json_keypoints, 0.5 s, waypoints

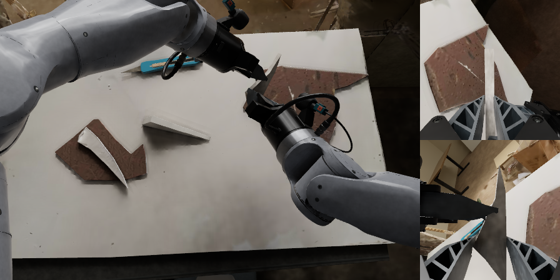R 412 -83 137, 77 34 -53, -14 -73 -67, 34. L 442 -90 141, -19 -70 -68, -55 -50 67, 9. Camera 145 -1 850, 25 1 -97, 0 -100 -1
{"right": {"points": [319.7, -124.0, 201.1, 416.1, -63.3, 154.9, 408.8, -102.8, 119.0]}, "left": {"points": [464.2, -4.9, 223.5, 433.5, -96.8, 151.2, 449.6, -82.3, 131.8]}}

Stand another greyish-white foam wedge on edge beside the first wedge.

{"right": {"points": [309.3, -129.2, 207.7, 406.9, -62.3, 167.1, 397.2, -114.2, 120.0]}, "left": {"points": [464.1, -4.9, 223.5, 436.0, -94.5, 148.2, 447.1, -84.5, 134.8]}}
